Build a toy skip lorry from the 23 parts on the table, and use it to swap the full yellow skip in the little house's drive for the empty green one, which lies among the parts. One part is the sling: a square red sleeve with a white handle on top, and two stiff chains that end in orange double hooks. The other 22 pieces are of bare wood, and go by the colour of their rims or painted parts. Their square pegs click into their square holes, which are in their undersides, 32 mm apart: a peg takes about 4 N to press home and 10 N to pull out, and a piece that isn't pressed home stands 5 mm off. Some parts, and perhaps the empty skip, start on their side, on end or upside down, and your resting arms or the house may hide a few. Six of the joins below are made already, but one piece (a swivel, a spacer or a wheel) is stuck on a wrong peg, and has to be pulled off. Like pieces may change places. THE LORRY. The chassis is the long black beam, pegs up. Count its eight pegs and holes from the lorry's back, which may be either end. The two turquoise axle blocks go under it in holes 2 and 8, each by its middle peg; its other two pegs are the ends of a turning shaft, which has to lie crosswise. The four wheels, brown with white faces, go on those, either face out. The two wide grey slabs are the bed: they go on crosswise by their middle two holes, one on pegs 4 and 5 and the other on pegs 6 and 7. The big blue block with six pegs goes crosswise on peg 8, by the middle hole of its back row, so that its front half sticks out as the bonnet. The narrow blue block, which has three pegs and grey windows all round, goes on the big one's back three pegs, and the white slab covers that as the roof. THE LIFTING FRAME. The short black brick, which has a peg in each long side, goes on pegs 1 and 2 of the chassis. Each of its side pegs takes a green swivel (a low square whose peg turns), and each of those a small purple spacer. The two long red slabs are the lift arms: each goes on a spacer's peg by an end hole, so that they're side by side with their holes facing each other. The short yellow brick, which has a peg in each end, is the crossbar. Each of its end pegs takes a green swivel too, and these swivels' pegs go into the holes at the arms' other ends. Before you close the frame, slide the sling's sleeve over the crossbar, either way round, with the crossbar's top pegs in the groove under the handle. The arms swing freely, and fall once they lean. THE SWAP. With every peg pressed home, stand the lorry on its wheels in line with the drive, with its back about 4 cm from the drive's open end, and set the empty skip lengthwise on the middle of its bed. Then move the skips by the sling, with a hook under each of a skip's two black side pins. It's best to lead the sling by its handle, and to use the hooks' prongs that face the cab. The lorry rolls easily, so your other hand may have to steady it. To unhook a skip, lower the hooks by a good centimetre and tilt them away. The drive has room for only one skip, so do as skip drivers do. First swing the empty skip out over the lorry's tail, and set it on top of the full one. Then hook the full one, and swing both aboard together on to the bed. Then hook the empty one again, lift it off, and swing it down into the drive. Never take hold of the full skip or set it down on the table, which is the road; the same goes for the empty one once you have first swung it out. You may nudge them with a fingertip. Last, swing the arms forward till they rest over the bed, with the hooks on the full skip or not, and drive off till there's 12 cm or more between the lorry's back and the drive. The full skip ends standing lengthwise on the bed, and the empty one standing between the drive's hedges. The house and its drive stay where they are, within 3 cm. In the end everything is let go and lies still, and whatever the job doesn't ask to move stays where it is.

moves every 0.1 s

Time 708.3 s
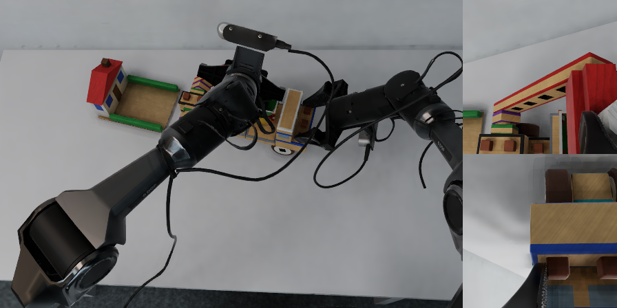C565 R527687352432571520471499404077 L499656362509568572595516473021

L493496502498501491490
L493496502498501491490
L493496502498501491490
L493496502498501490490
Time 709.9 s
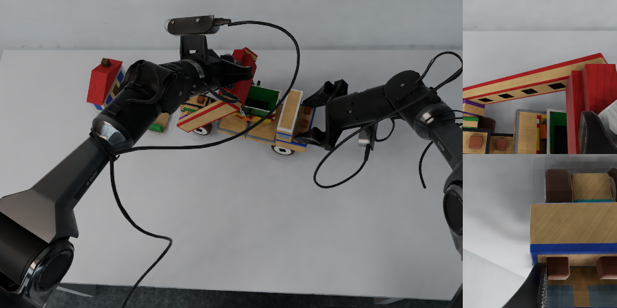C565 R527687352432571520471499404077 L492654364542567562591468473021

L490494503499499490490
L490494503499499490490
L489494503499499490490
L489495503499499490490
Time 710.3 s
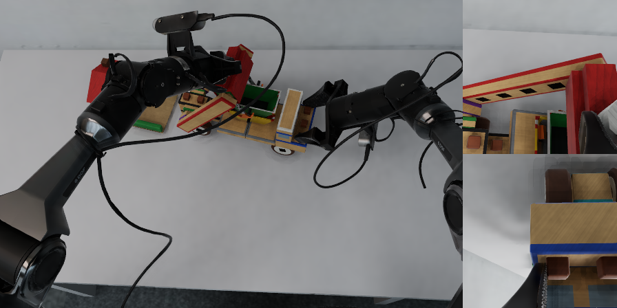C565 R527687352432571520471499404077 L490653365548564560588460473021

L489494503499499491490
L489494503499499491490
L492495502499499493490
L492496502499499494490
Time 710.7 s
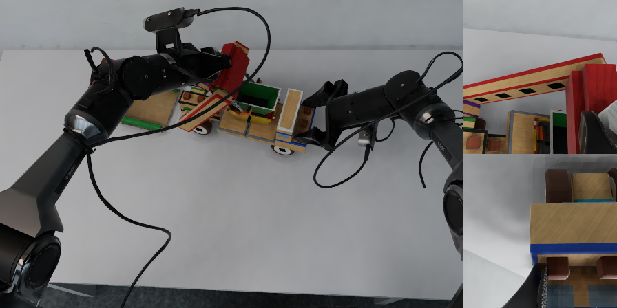C565 R527687352432571520471499404077 L488652366552562559585454474021

L491495502499498494490
L491496502499498494490
L491496502499498494490
L490495502499498493490
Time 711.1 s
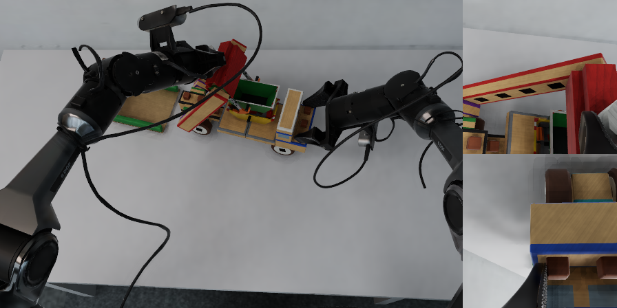C565 R527687352432571520471499404077 L486651366555560558583450474021

L491496502499499494490
L493497501499499495490
L495497500500498497490
L496498500500498497490
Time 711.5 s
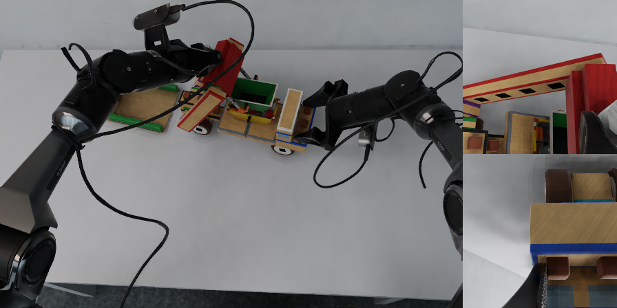C565 R527687352432571520471499404077 L485651367556559557581448475021

L496498500500498497490
L496498500
L497498501
L498498500
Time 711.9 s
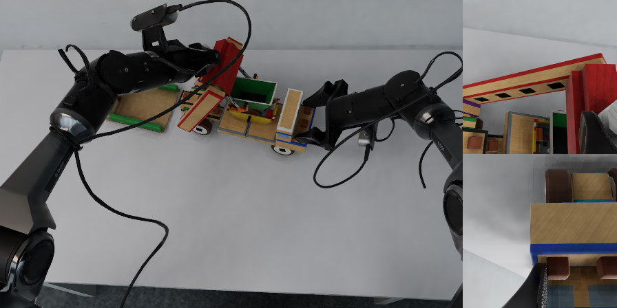C565 R527687352432571520471499404077 L484650367557558558581446475021

hold
hold
hold
hold
L493494502502500508490
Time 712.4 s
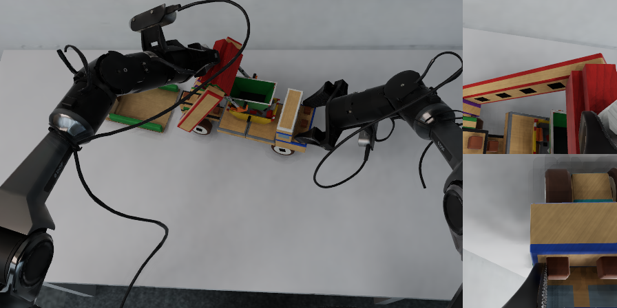C565 R527687352432571520471499404077 L484650367556558558581446476021

L487489504504499515490
L482487505505499520490
L479488505506500523490
L479491505505500524490
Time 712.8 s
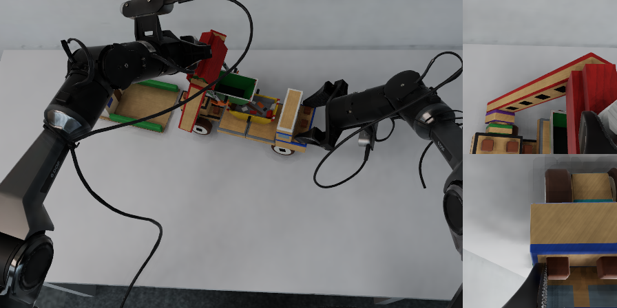C565 R527687352432571520471499404077 L477646369543565563590465474021

L479493505505500524490
L479495506505499523490
L479497506505499523490
L476499507504499519490
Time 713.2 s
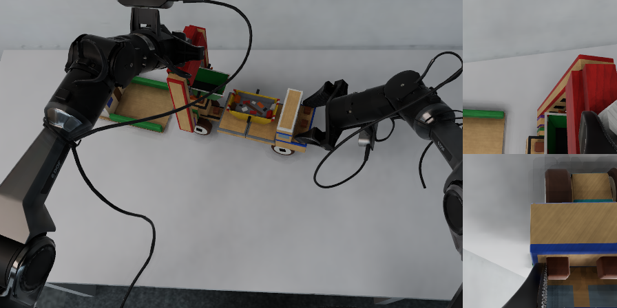C565 R527687352432571520471499404077 L470644370527569567595489472021

L472501509504500515490
L467505510502500510490
L461508512501500507490
L459512513501500504490
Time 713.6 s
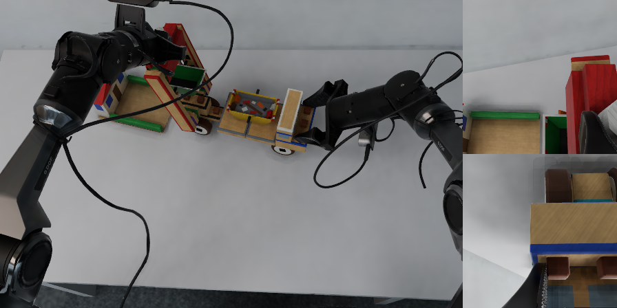C565 R527687352432571520471499404077 L460646373521570569596498472021

L461515512
L463518512
L464521512
L465525512
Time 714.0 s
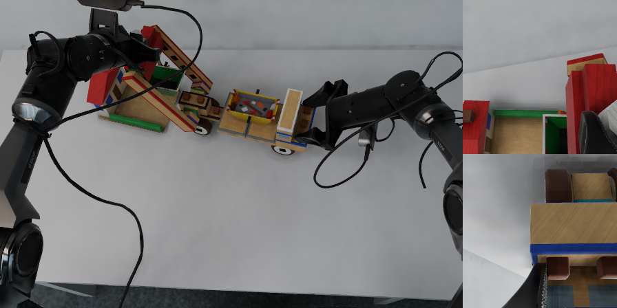C565 R527687352432571520471499404077 L449651377522569569596497472021

L466528512500500500490
L468531511499500498490
L472531510499500497490
L480525508
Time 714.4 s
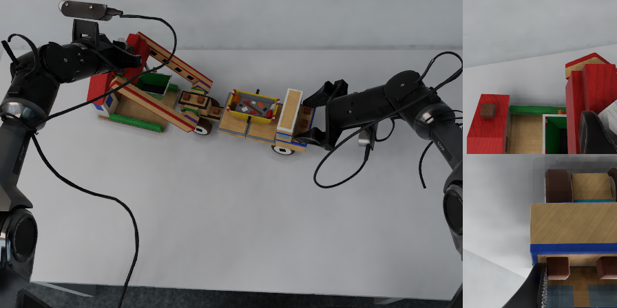C565 R527687352432571520471499404077 L440659379525569568596493472021

L484523507499500499490
L487521506499500499490
L488521506499500498490
L489520505
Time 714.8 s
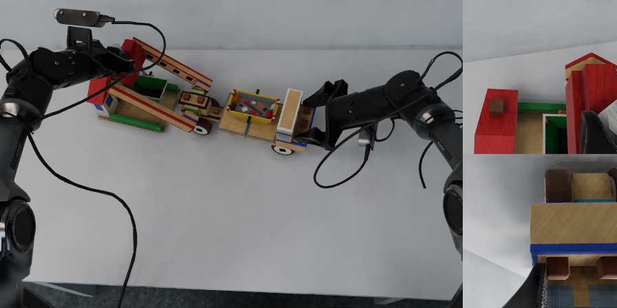C565 R527687352432571520471499404077 L436664380527569568596490472021

L491518505
L492516504499500500490
L493515504498500499490
L494515503
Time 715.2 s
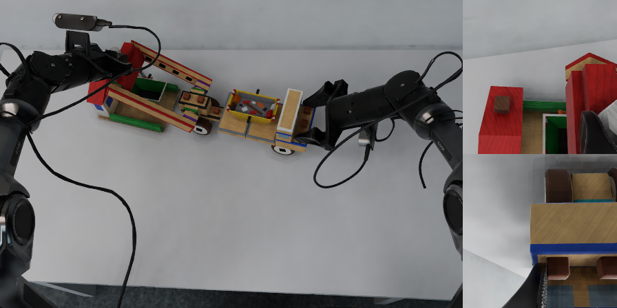C565 R527687352432571520471499404077 L435667381528568567595489472021

L493515503
L494514502
L495512502
L496510502
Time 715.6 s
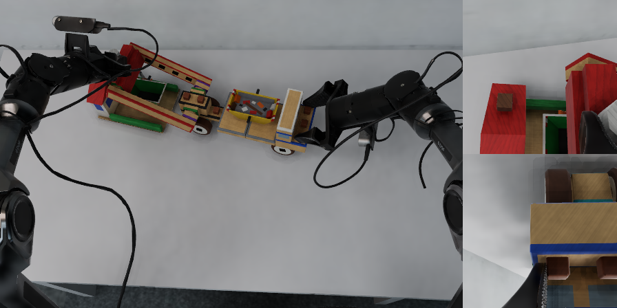C565 R527687352432571520471499404077 L434669382529568567595488472021

L497509502
L497509502
L497507501
L498504500
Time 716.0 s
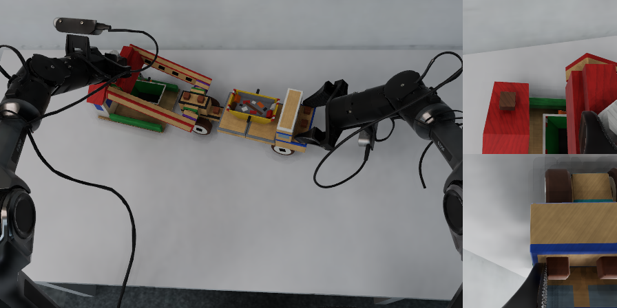C565 R527687353432571520471499404077 L434671382528569567595489472021

L499503500
hold
hold
hold
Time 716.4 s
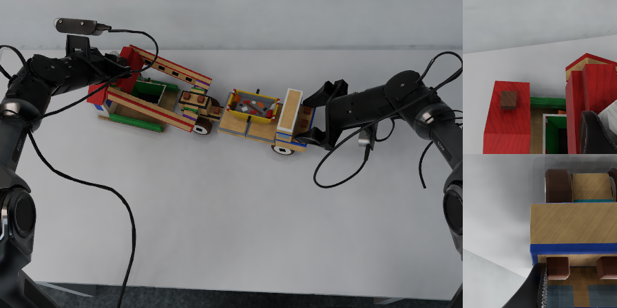C565 R527687353432571520471499404077 L433671382528569567595489472021

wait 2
L499502500
L499505500500500501490
L498507500501500502490
L498508500
L498508500
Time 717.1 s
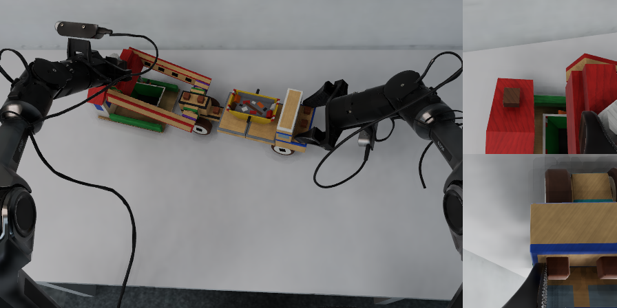C565 R527687352432571520471499404077 L433673382527569567595490472021

L499508501
L498508501
L498508500499501499490
L499505500
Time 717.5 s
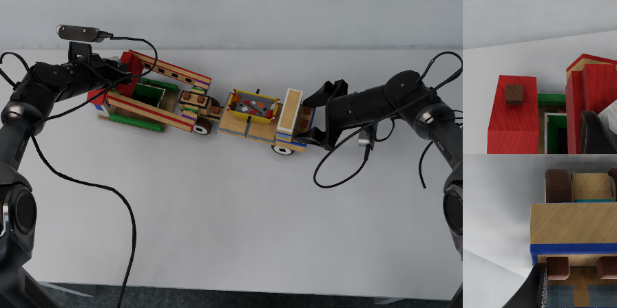C565 R527687352432571520471499404077 L432676382527569567595490472021

L499503500
hold
hold
hold
L499503500499500498490
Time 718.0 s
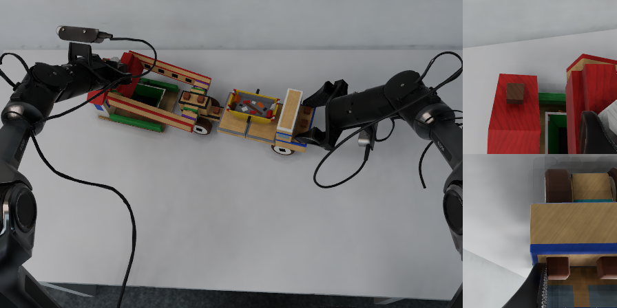C565 R527687352432571520471499404077 L432676382528569567595489472021

L499505501499500497490
L499507501500500499490
L500507501501500502490
L502504500502500507490
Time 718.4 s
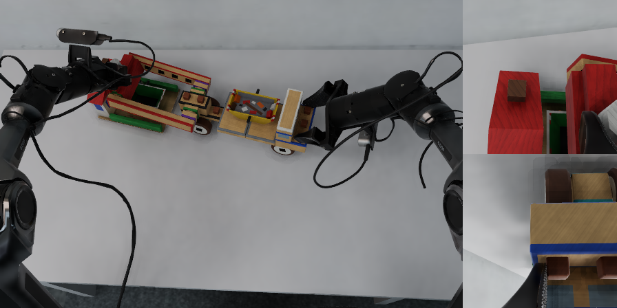C565 R527687352432571520471499404077 L432678382528569567595489472021

L503502501503500511490
L505499500503500513490
L505495500504500513490
L506491499504500512490
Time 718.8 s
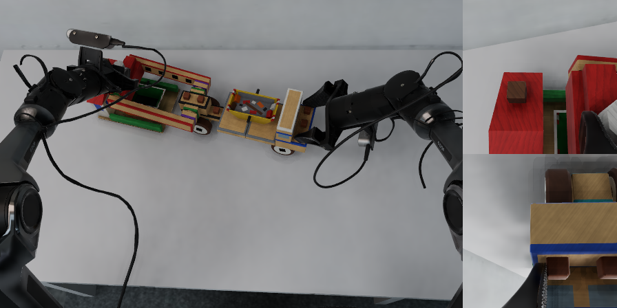C565 R527687353432571520471499404077 L433679383519570569596502471021

L505490499504500511490
L505490499504500511490
L505489498504500510490
L505488498504500508490
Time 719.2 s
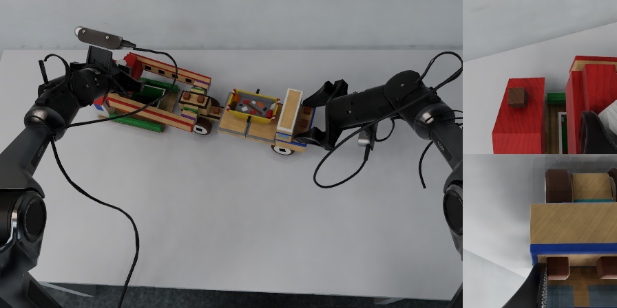C565 R527687353432571520471499404077 L434678382511570571595514472021

L505488499503500506490
L504488499502500504490
L504487499502500503490
L504485499
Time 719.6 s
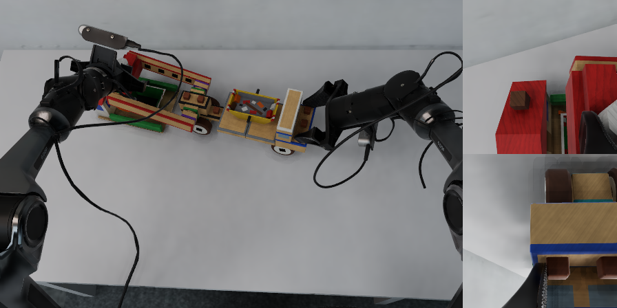C565 R527687353432571520471499404077 L434676382508569572594518472021

L505484499
L505483499
L505483499
L506482498
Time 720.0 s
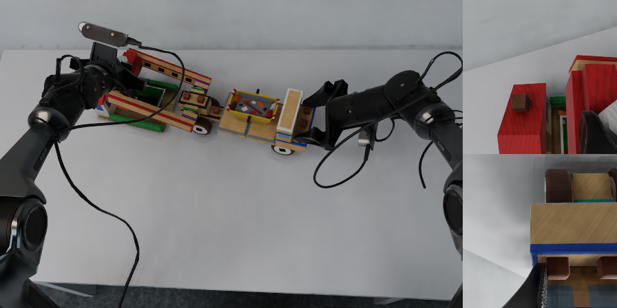C565 R527687353432571520471499404077 L435674382507569572594519472021

L506482498
L507482498502500501490
L508483498502500503490
L511475497501500499490
